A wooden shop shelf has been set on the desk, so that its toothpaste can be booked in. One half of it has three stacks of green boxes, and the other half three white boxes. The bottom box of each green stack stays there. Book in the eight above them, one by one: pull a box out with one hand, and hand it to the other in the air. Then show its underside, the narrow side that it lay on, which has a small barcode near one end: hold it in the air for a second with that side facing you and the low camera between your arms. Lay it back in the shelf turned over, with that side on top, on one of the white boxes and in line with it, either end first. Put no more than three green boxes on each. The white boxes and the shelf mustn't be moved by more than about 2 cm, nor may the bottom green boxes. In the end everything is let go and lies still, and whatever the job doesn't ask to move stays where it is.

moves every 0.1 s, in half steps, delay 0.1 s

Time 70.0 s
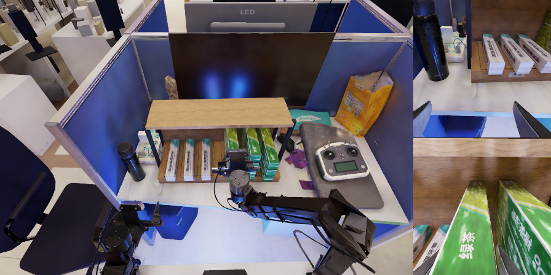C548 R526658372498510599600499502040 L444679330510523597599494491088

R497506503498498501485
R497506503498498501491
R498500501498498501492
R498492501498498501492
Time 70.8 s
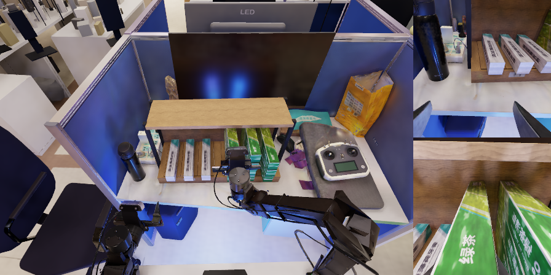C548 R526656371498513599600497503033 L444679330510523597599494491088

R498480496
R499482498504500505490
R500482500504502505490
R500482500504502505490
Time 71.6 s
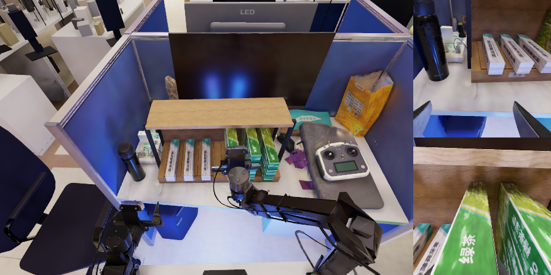C548 R526655371498512599600498503033 L444679330510523597599494491088

R500494500
hold
hold
hold
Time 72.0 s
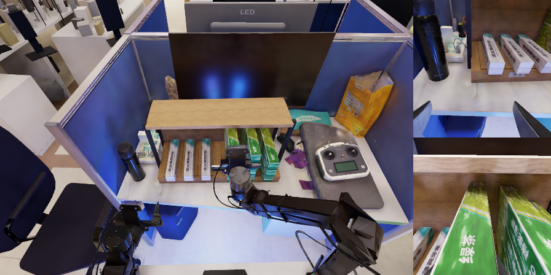C548 R526654371497511599600499503033 L444679330510523597599494491088

R500500496500496504490 L506498499501506506500
R500500489500490509490 L512498502501512513500
R501496482498484516490 L522496501502520521500
R501494478497480523490 L527488501507524525500
R501494473497476528490 L531482502511528530500
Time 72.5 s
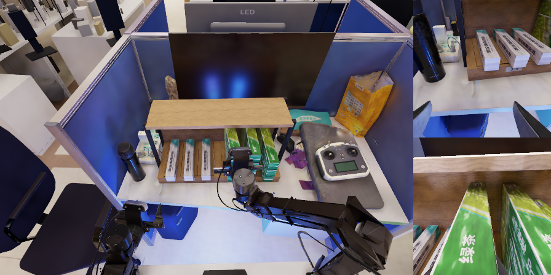C548 R526653367488511599599508511033 L447681330517525595598504482088

R500498470495474528490 L534480503512530534500
R500498465493472529490 L537480504514532533500
R501496462492470532490 L538478503517532534500
R502500460488468533490 L538476503519532533495
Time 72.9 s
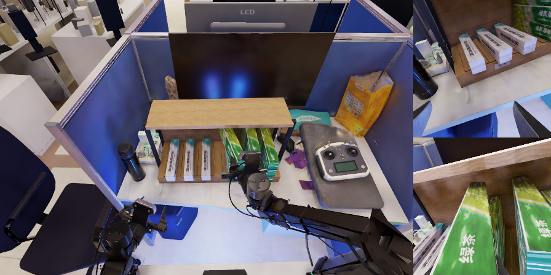C548 R527652361470510595592527527033 L453679331530525592590524464088

R502504455488468532490 L538476503521532532495
R502504454485468531490 L539474505522530532494
R504504455485468531490 L541474504524530531500
R503506453484466529490 L541472504526530530500
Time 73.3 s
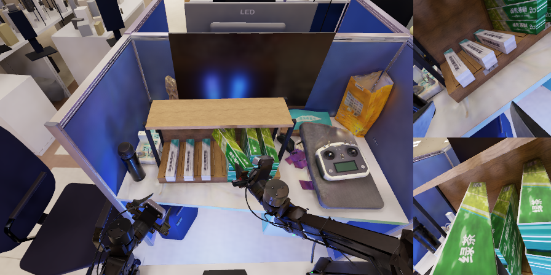C548 R529652353450509586578548540033 L460677331542523588575545452080

R505510452482466529490 L541472504526532530500
R505510452481466528490 L541470504527532527495
R505510452479466527490 L543470503529532527495
R506510454479466527490 L543472503531532526495
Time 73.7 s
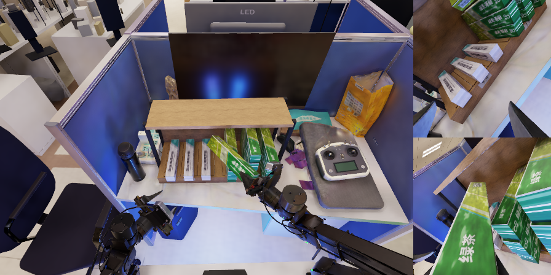C548 R532653344433507574559565547033 L467675332555521581556563446076

R506514454478466525490 L543472503532532523500
R505516456475468524490 L542470501534532522500
R505510456476468526490 L542470501535532520500
R506508458475466524490 L541472500535532520495
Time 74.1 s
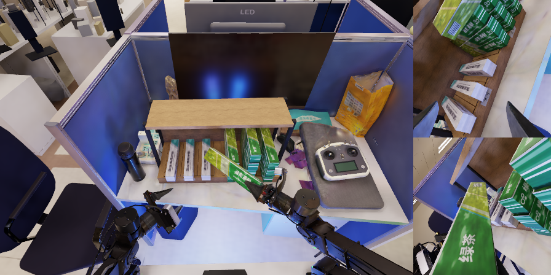C548 R534656336420506559539581545033 L474672333567517572535579449073

R504510459475466522490 L541472500536532517495
R503512462474466520490 L539472499537532515494
R504514463473466518490 L536472497537532515500
R503514466471466515490 L533474496539534514500
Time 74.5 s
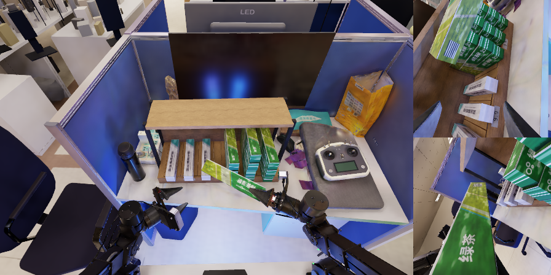C548 R536659330409503542519591536033 L481669333579512561517590460066

R502514471471466513490 L531478495538532512500
R500510480480476509490 L521482493527522506500
R499508483482478508490 L517482495526520504500
R500510485481478506490 L518486497527522506500
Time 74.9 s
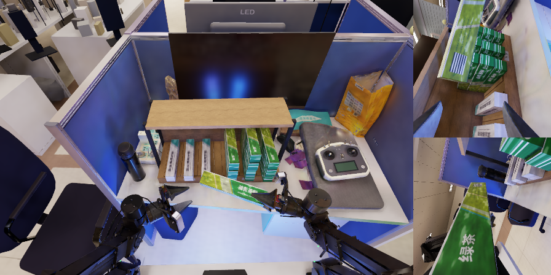C548 R536660326404501526508597524034 L486667332587507549507596473066

R498510486482480503490 L515486495524520505500
R497508488482482503490 L515486494526522504500
R496512491482482503490 L514486492526524504500
R496512491484484503490 L512488493523520503500
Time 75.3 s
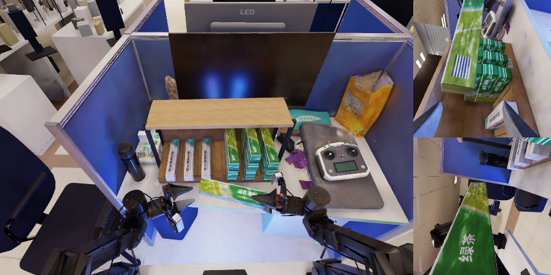C548 R536662324401501515503599513034 L488666332593504538502599487066

R496508491486486502490 L510490493522518501500
R495508493486486502490 L510490493522518501500
R497508497489490500490 L507490495516514502500
R499504498496494500490 L502492495509508500500
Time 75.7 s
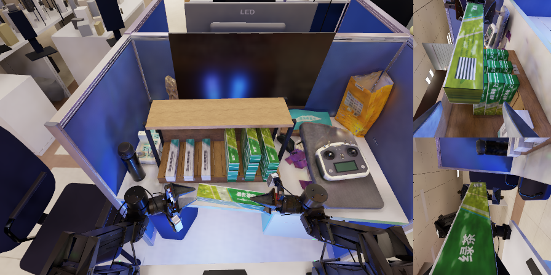C548 R535663323400500508501600507034 L490664332596501529500600498066

R499504498 L500498496
R499506498
R500506500
R502506499
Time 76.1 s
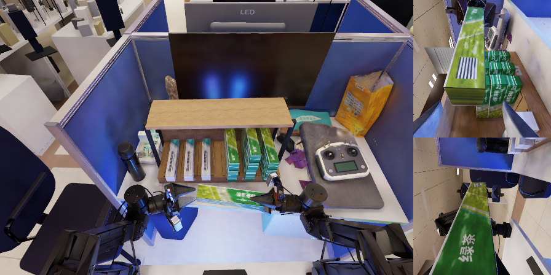C548 R535663323400500507501600507034 L490664331596500528500600499066

hold
hold
hold
hold
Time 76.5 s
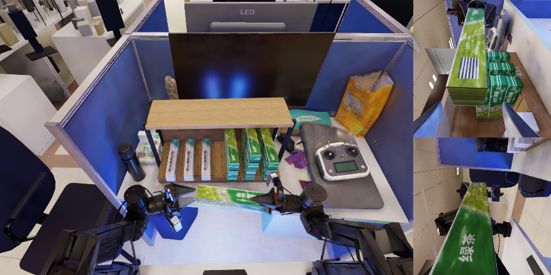C548 R535664323400500506501600506034 L490664331596500527500600500066

hold
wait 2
L514496503503504501500
L530492504507508501500
L537492506507508501500
